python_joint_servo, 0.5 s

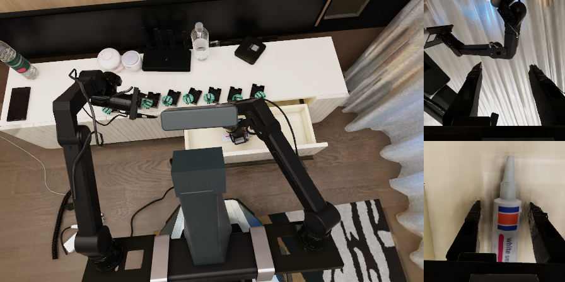R joints 29 147 -113 46 -35 124, 367 -191 57, 0 -50 -87, -100 -1 1, 47. L joints -5 121 -115 71 -70 -56, 397 142 335, -16 -94 -29, 92 -25 31, 54. Camera 33 -22 1073, 30 -1 -95, -9 -100 -1
right.servo_j([0.508, 2.567, -1.975, 0.806, -0.618, 2.162])
right.gripper.move(0.047)
left.servo_j([-0.084, 2.106, -2.009, 1.233, -1.224, -0.971])
left.gripper.move(0.054)

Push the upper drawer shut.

right.servo_j([0.523, 2.380, -1.838, 0.849, -0.612, 2.128])
right.gripper.move(0.000)
left.servo_j([-0.056, 2.123, -2.186, 1.345, -1.001, -0.835])
